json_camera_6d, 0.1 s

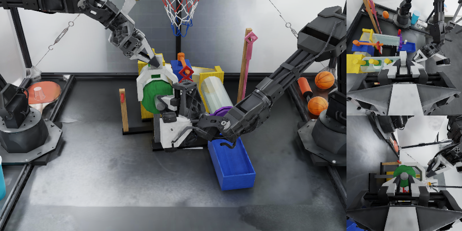R -30 -30 902, -69 -29 67, -3 -91 -42, 22. L -45 -135 901, 72 59 37, 14 40 -90, 16. Camera 729, 0 -81 -59
{"right": {"position": [-0.030, -0.030, 0.902], "rotation": [-0.726, 0.304, -0.617, -0.026, -0.908, -0.417], "gripper": 0.022}, "left": {"position": [-0.045, -0.135, 0.901], "rotation": [0.684, -0.699, -0.208, 0.136, 0.403, -0.905], "gripper": 0.016}}

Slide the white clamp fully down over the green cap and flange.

{"right": {"position": [-0.031, -0.030, 0.902], "rotation": [-0.725, 0.306, -0.617, -0.026, -0.908, -0.419], "gripper": 0.015}, "left": {"position": [-0.046, -0.119, 0.907], "rotation": [0.686, -0.697, -0.208, 0.135, 0.402, -0.905], "gripper": 0.000}}
